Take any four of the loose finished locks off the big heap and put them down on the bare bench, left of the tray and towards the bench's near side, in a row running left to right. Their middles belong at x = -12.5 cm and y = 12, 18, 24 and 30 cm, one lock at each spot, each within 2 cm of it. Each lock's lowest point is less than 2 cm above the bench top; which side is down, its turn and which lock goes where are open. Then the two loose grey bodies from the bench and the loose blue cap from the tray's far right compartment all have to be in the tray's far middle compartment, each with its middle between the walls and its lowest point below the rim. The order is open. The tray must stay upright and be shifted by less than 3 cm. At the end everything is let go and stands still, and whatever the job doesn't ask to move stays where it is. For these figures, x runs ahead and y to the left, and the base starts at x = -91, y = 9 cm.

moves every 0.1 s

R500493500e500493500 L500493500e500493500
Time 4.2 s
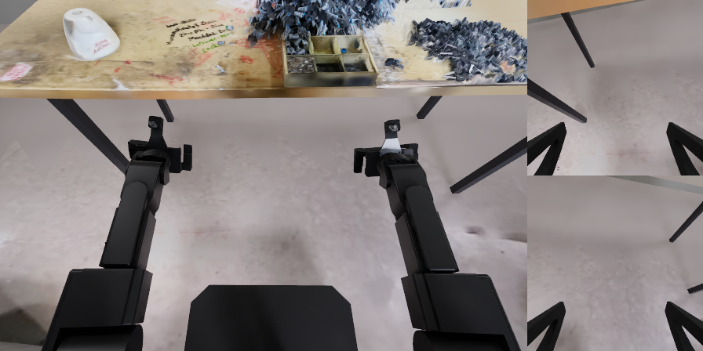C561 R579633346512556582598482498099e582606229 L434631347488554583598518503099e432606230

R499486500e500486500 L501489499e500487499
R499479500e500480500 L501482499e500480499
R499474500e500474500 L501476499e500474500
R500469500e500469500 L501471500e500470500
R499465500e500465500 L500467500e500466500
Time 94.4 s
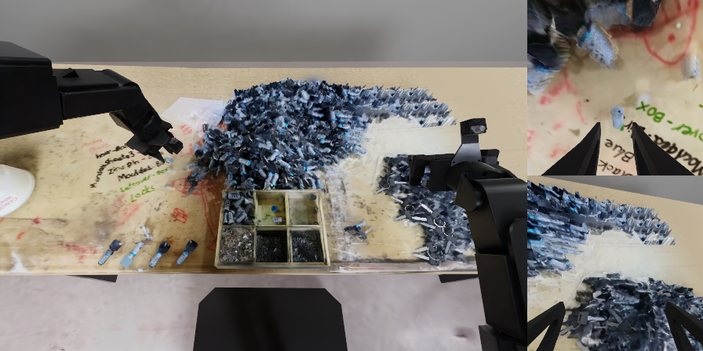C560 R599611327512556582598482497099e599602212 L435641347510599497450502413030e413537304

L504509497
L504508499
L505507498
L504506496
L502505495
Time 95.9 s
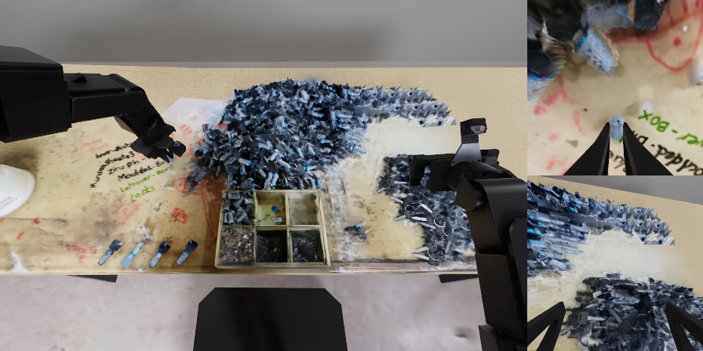C560 R599611327512556582598482497099e599602212 L436644347510599496450501414012e415539304

L500500499500500500488
L500500500500500500488
L500500500500500500488
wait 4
L500488499
L500476499
L508464497501496499490
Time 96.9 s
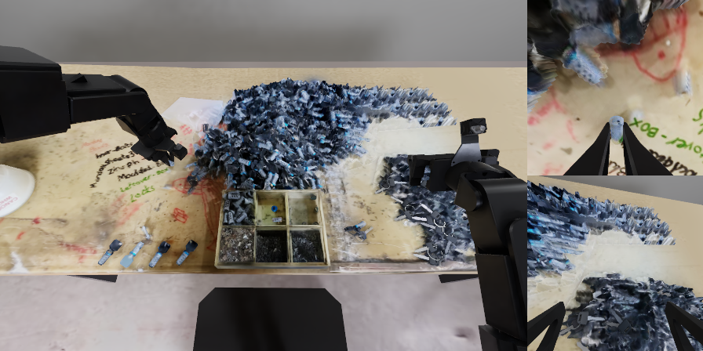C560 R599611327512556582598482497099e599602212 L437642343507599493450498414012e413538304

L510454500503492500490
L528460494504492499490
L544471485503492499490
L555481475502493499490
L555491468501493500490
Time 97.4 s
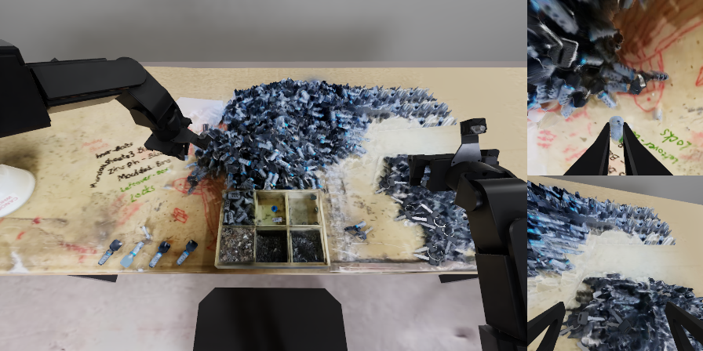C560 R599611327512556582598482497099e599602212 L454629337505600499467500406012e407536300

L554493464500493500490e501519496
L557491466500492500490e506520499
L563489466500493498490
L566489466500495498490
L564488466500494499490
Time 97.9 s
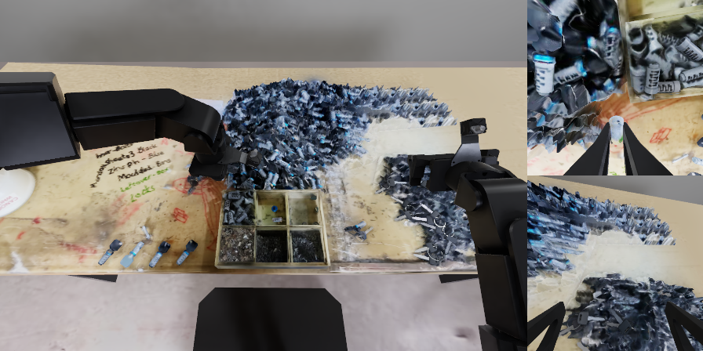C560 R599611327512556582598482497099e599602212 L480627321500600500486500401012e413546301

L562489465500493499490
L558492467500494498490
L554494469500495498490
L540508477500496499490
L531520483500498498490e530511508
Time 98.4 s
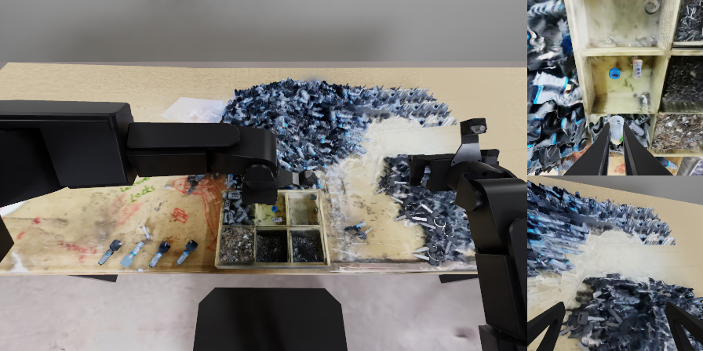C560 R599611327512556582598482497099e599602212 L504628307502600500499500400012e427557304

L513532492e522506506
L499537500501500503490
L495530508502498502490
L497524505
L499512502
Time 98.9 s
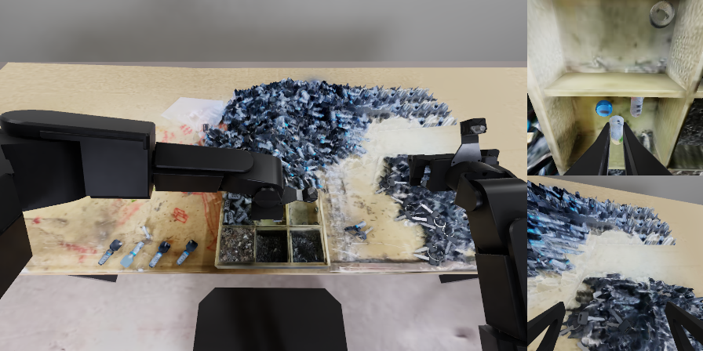C560 R599611327512556582598482497099e599602212 L506641306501600500500500400012e433562304

L500504503
L500499504
L500499504
L500499504
L500499504
L500499504
L500499504
L500499504501500501514
L500499503500500501509
L500499503500500500508
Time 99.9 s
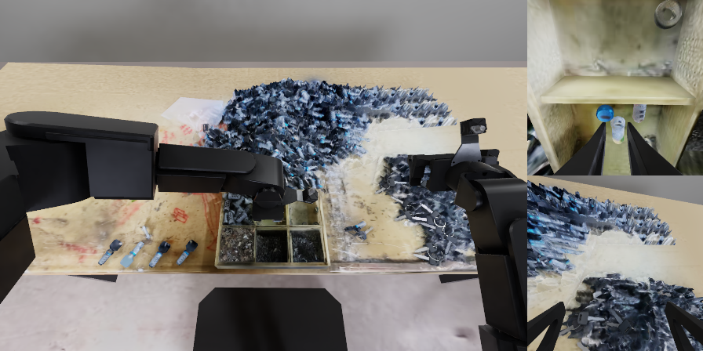C560 R599611327512556582598482497099e599602212 L506642306501600500500500400020e434562304

L499498501
L499498500
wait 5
L499489500
L499478500
L500459501
L499446505502498497500
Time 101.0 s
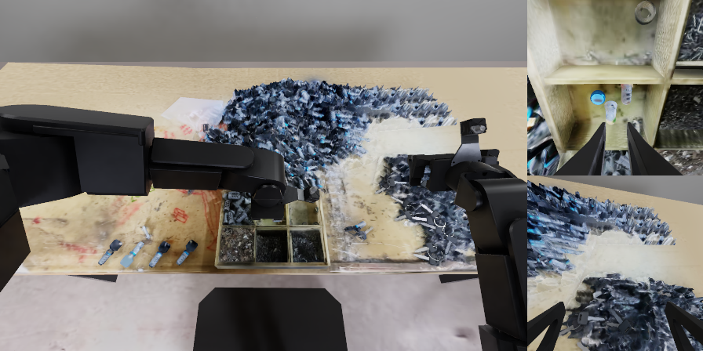C560 R599611327512556582598482497099e599602212 L505634304499600499500499400020e431559305

L492445503503497494500
L482451496501497494500e468464501
L468465490500496495500e460465494
L462472491503498496500
L464484485500498497500
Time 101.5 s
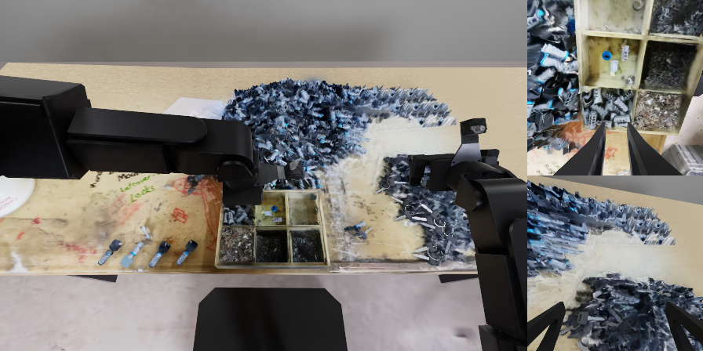C560 R599611327512556582598482497099e599602212 L494616303508600501507501400020e416546303

L470488486500498497500
L487493492
L495496496e495492499
L501498500e501494503
L500497500
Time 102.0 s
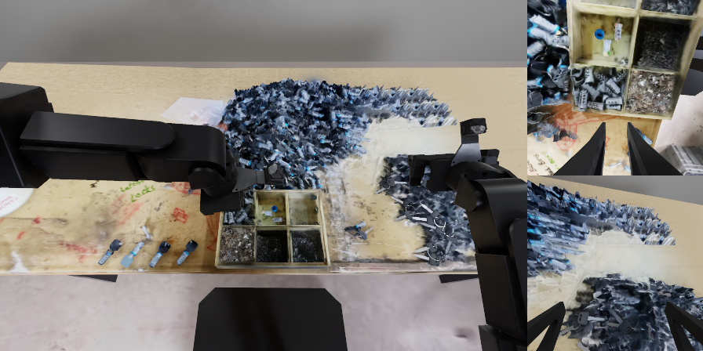C560 R599611327512556582598482497099e599602212 L488615300510600501509500400020e408543299

L502496501
L502496501
L502497501
L501498501
hold
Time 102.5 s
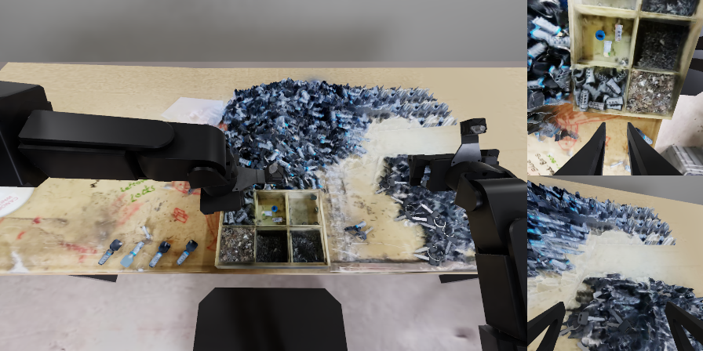C560 R599611327512556582598482497099e599602212 L488614300510599501509500400020e408543299

hold
hold
hold
hold
hold
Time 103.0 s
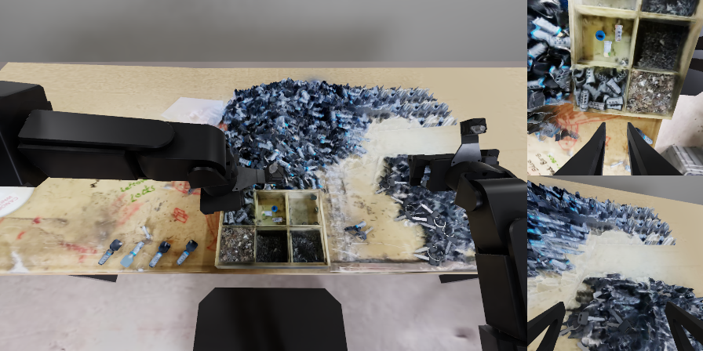C560 R599611327512556582598482497099e599602212 L488614300510599501509501400020e408543299

hold
hold
hold
hold
hold
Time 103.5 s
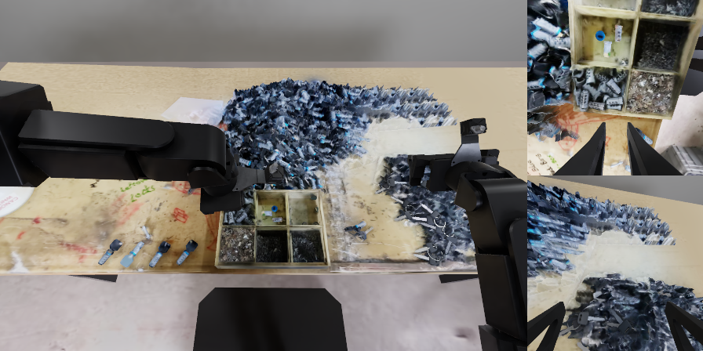C560 R599611327512556582598482497099e599602212 L488614300510599501509501400020e408543299

done
